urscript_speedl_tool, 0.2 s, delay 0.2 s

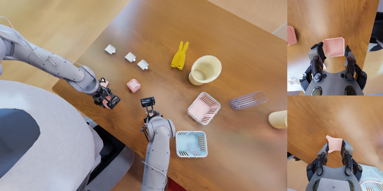R 55 798 88, -8 94 34, 98 0 22, 41. L -198 799 171, 27 94 -22, -63 0 -77, 63. Camera 847, 1 97 25, 100 -1 0

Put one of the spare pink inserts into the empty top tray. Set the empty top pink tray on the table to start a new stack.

speedl(in_tool([-0.042, -0.045, -0.019, 0.24, 0.03, -0.63]), a=5) # right
rq_move(195) # right
speedl(in_tool([-0.004, -0.001, 0.001, 0.00, 0.00, 0.00]), a=5) # left
rq_move(153) # left
